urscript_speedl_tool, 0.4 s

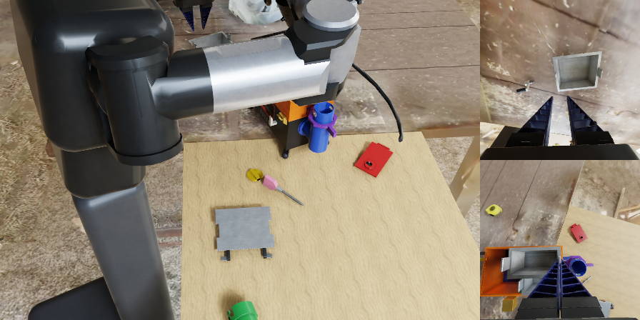R 200 633 897, 46 86 21, 41 0 -91, 4. L -129 767 1294, 1 100 -1, 92 -1 38, 30. Camera 895, 0 73 69, 100 0 0

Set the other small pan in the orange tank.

speedl(in_tool([0.000, 0.000, 0.000, 0.00, 0.00, 0.00]), a=5) # right
rq_move(255) # right
speedl(in_tool([0.021, -0.013, 0.018, 0.02, 0.02, -0.13]), a=5) # left
rq_move(183) # left
